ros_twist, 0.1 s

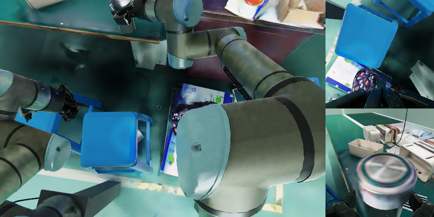R 725 209 920, 42 74 -53, 87 -49 0, 87. L 373 316 818, 14 -23 -96, 86 51 0, 1. Camera 230 1 1530, 24 3 -97, 14 -99 1

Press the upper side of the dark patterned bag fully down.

right_twist: {linear: {x: -0.015, y: -0.031, z: 0.007}, angular: {x: 0.00, y: 0.00, z: 0.00}}
right_gripper: {position: 0.088}
left_twist: {linear: {x: 0.000, y: 0.000, z: 0.000}, angular: {x: 0.00, y: 0.00, z: 0.00}}
left_gripper: {position: 0.000}
